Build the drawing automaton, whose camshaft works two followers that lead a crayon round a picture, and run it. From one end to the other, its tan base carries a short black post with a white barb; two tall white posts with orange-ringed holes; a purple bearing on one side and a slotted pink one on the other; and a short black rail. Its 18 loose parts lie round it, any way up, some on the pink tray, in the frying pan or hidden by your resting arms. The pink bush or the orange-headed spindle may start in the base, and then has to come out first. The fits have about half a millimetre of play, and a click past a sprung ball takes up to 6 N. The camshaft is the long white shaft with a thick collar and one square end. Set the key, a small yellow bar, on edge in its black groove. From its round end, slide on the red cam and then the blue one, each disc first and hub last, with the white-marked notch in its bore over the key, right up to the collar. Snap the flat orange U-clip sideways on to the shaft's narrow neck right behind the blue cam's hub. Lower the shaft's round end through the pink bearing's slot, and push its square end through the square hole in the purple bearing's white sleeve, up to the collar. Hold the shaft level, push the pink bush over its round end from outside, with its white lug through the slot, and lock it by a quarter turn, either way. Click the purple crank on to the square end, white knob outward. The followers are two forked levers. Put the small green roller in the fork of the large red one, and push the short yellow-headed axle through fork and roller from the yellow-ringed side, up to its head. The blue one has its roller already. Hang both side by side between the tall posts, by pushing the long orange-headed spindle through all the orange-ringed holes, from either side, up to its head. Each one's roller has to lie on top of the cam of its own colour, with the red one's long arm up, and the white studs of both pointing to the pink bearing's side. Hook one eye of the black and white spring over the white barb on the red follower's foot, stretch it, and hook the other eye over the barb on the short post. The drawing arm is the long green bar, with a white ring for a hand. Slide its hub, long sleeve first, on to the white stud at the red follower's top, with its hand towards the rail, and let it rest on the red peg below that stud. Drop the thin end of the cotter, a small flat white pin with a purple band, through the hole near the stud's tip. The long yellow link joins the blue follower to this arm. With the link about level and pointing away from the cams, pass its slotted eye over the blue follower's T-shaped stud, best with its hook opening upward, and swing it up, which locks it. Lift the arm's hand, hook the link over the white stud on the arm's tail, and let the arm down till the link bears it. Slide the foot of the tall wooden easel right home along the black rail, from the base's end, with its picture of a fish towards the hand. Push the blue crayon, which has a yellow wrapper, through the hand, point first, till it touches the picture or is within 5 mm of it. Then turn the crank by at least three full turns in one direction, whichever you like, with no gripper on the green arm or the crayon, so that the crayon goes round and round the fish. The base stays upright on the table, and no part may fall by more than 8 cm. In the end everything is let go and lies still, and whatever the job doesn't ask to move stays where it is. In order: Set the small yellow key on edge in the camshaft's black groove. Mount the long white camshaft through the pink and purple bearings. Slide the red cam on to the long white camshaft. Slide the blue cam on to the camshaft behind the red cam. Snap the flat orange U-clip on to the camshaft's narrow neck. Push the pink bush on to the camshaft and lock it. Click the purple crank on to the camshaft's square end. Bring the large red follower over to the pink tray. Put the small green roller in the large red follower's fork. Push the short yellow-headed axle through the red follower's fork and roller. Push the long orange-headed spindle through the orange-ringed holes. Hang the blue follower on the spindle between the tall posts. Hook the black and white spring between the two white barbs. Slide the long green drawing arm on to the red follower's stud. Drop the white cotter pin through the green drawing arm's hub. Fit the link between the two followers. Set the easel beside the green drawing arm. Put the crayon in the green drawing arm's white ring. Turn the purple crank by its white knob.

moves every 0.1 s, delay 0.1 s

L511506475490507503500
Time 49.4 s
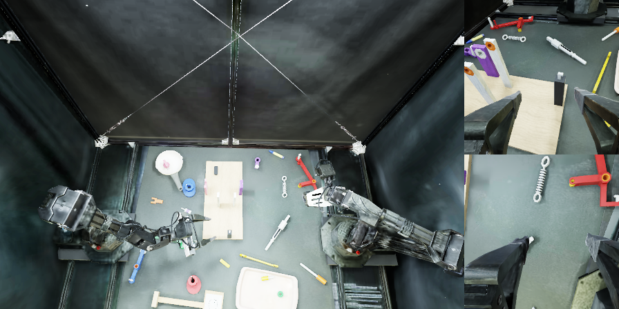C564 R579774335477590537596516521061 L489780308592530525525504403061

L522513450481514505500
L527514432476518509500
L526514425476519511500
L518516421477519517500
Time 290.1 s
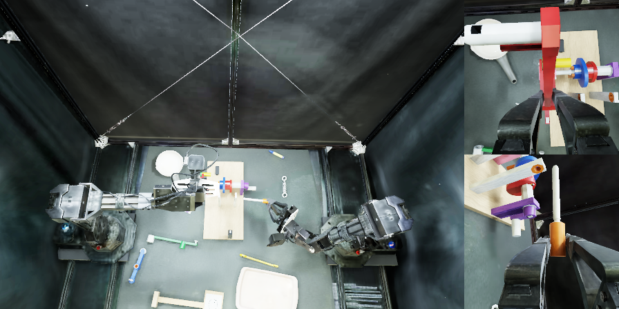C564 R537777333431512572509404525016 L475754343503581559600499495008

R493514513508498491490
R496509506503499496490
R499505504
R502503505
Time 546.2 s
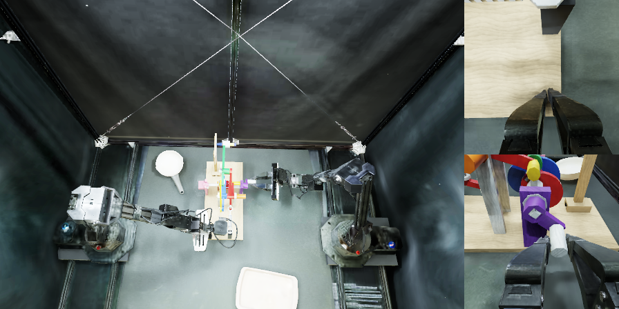C564 R525797357403522508506492599015 L485811307537593500498501400000

R499510482498496498490 L494508501
R498510481498495498490 L494507501
R499510481498495498490 L495508500
R499510481498496498490 L494508501
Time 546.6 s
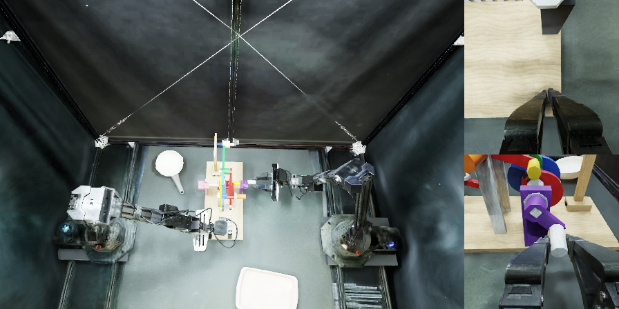C564 R525797357403523508507492599015 L485811307537593500498501400000

R499508484498496498490 L494507501
R499504490500497499490 L494507500
R499500497 L495508500
L494508500
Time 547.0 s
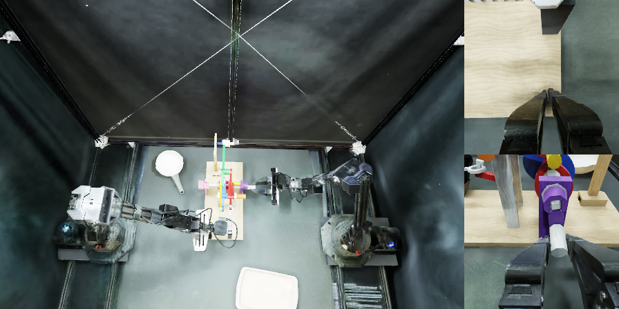C564 R525800352403525504503494600015 L485811307537593500498501400000

L494508501
L495507501
L494508501
R500500500500500500520 L498503501500500501500
R500499501500501500520 L501498500500500500500
R510498502500501500516 L501498500
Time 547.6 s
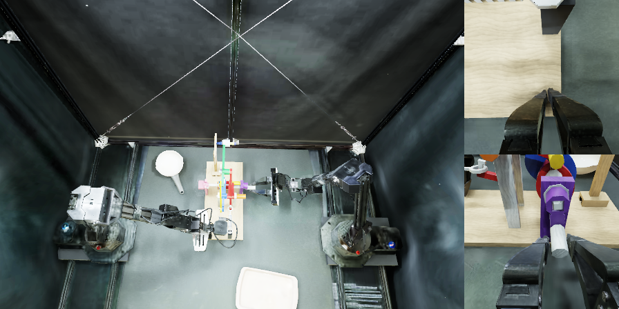C564 R524800351403524503501494600024 L485811307537593500498501400000

R523496508
R535492509500503499500 L502493499
R543490509500504499500 L502489500
R548488509500504500500 L498481500
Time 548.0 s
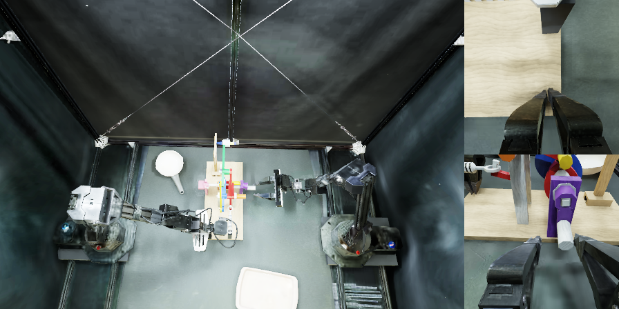C564 R529798349403524501499494600034 L484811307535594500497501400000

R551488509500504500500 L495473500
R536492510500504500500 L485467500
R521496510499504499500 L475465500
R509499507499503499500 L466465500
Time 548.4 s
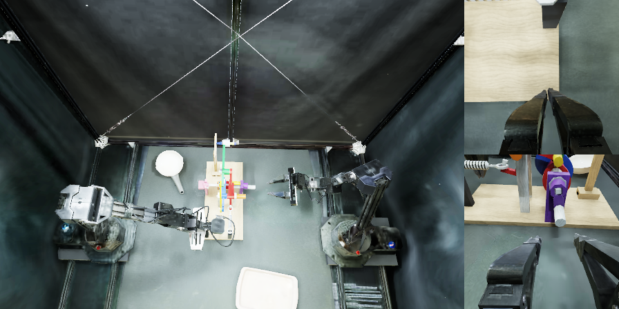C564 R542795349403524501499493600034 L481803307536593500498501400000

R507500509499504499500 L462466501
R507501509499505499500 L474478500
R507501510499505499500 L487490500
R507501509499504499500 L496498500
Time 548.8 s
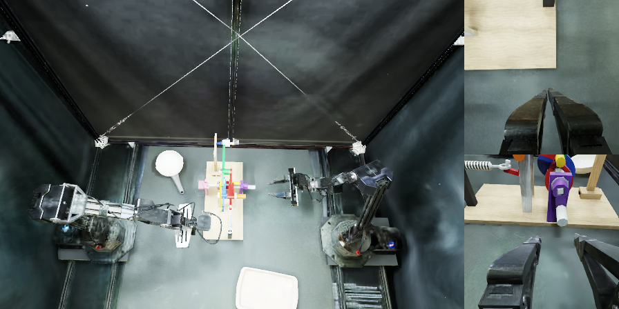C564 R542794349403524501499493600034 L471793307536593500498501400000

R504500506
R502500502
hold
hold
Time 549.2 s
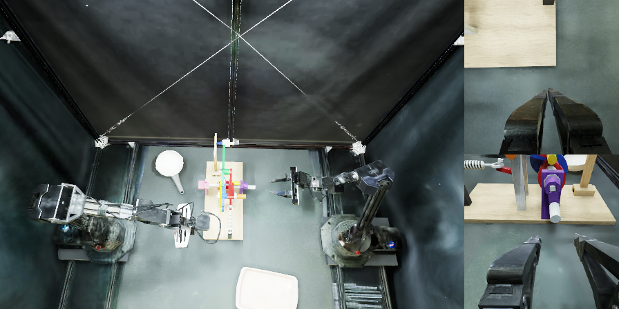C564 R544795351403525504502494600034 L470793307536593500498500400000

hold
hold
hold
L500500500500500500540
L500500501500500500540
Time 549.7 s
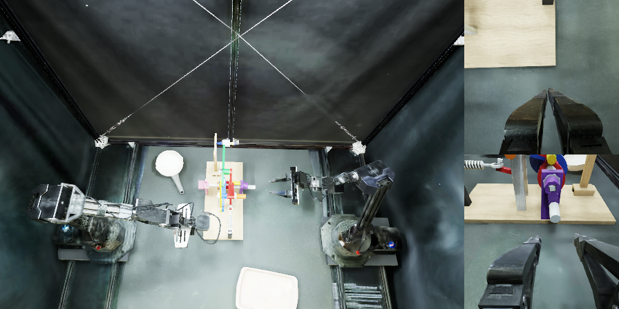C564 R544795351403525504502494600034 L470793307536593500498501400005

L500500501500500500529
L500500500500500500509
hold
hold
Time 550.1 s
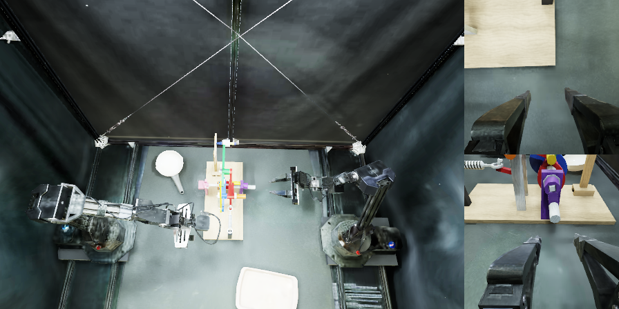C564 R544794351403525504502494600034 L470793307536593500497501400039

hold
hold
hold
hold
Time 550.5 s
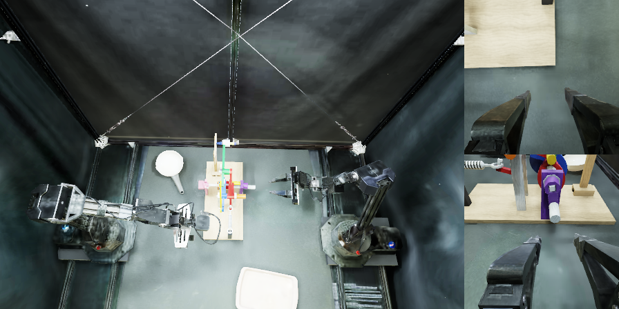C564 R544794351403525504502494600034 L470793307536593500497501400039

hold
hold
hold
hold
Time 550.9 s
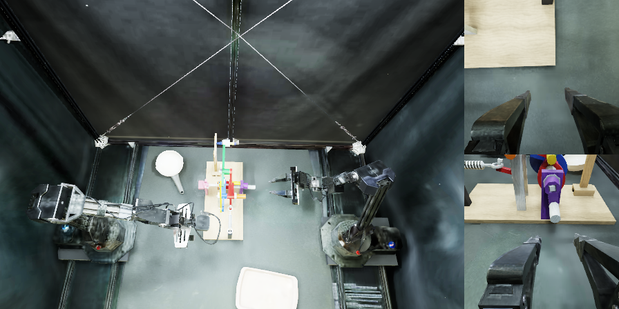C564 R544794351403525504502494600034 L470793307536593500497501400039

hold
hold
hold
hold
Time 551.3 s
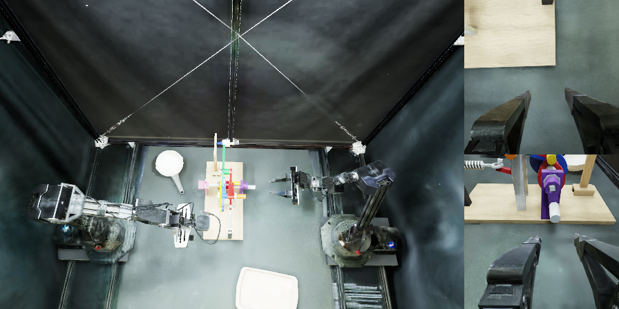C564 R544794351403525504502494600034 L470793307536593500497501400039

done
